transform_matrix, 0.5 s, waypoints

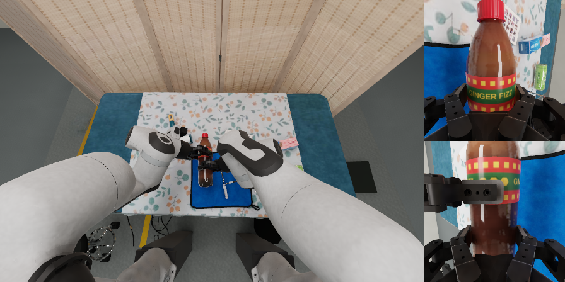R 394 40 143, -4 71 -71, 4 -70 -71, 58. L 453 51 140, 4 -70 -71, 4 -71 70, 62. Camera 221 -1 863, 39 3 -92, 3 -100 -2
right matrix: 0.999 0.037 -0.036 0.394 0.052 -0.704 0.708 0.040 0.001 -0.709 -0.705 0.143; gripper: 0.058
left matrix: 0.999 0.037 0.035 0.453 0.051 -0.710 -0.703 0.051 -0.001 0.704 -0.711 0.140; gripper: 0.062

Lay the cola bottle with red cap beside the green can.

right matrix: 0.999 0.037 -0.035 0.394 0.051 -0.710 0.703 0.039 0.001 -0.704 -0.711 0.141; gripper: 0.019
left matrix: 0.999 0.039 0.036 0.453 0.053 -0.704 -0.708 0.051 -0.002 0.709 -0.705 0.143; gripper: 0.085
